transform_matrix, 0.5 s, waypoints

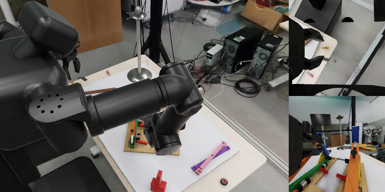R 384 40 139, 24 95 -21, -12 -18 -98, 18. L 240 518 62, 0 0 -100, 87 50 0, 68. Camera -52 -630 977, 40 59 -70, 83 -56 0
right matrix: 0.962 -0.124 0.244 0.384 -0.264 -0.184 0.947 0.040 -0.072 -0.975 -0.210 0.139; gripper: 0.018
left matrix: -0.498 0.867 0.001 0.240 0.867 0.498 -0.001 0.518 -0.002 0.001 -1.000 0.062; gripper: 0.068

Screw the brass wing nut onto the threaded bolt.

right matrix: 0.962 -0.125 0.243 0.384 -0.263 -0.184 0.947 0.040 -0.074 -0.975 -0.210 0.139; gripper: 0.000
left matrix: -0.524 0.851 -0.007 0.235 0.851 0.524 -0.003 0.516 0.001 -0.008 -1.000 -0.001; gripper: 0.053
